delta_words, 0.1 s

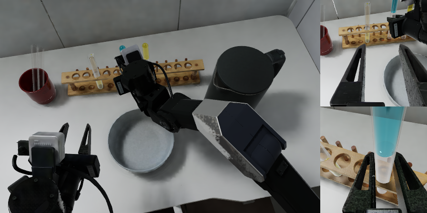R -95 637 438, -42 37 83, 89 0 46, 17. L -154 482 188, 4 24 97, 100 -1 -4, 34. Camera 756, 0 90 44, 100 0 0

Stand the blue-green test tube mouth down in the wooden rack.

R right 1 down 7 tipaway 0 close 15 L right 0 tipaway 0 open 1
